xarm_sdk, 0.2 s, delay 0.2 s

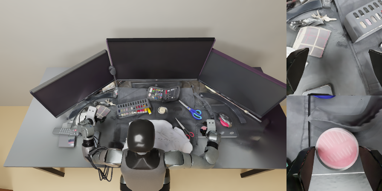R 264 -405 44, 58 2 -81, 0 -100 -2, 54. L 282 298 172, 73 -25 -63, -30 -95 4, 82. Camera -188 -16 1130, 55 4 -83, 5 -100 -1
right.set_servo_cartesian([264.3, -405.1, 44.2, -178.4, -35.7, -0.9])
right.set_gripper_position(563)
left.set_servo_cartesian([282.1, 298.1, 171.7, 176.6, -50.8, -14.7])
left.set_gripper_position(850)

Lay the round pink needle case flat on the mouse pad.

right.set_servo_cartesian([256.2, -420.6, 37.7, -179.6, -34.8, -2.6])
right.set_gripper_position(134)
left.set_servo_cartesian([282.1, 298.2, 171.8, 176.6, -50.8, -14.7])
